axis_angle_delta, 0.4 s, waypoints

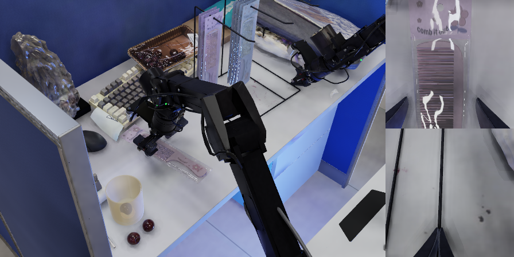R 420 -257 12, 61 10 -78, -5 -98 -17, 4. L 503 212 14, 28 3 -96, 15 -99 1, 77. Camera -135 694 843, 52 -49 -70, -69 -73 0

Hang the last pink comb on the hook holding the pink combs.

right position: 0.0 0.0 0.0; rotation: -0.54 0.25 -0.80 0.1; gripper: 0.0
left position: 0.0 0.0 -0.1; rotation: -1.00 -0.04 0.05 0.2; gripper: 7.3
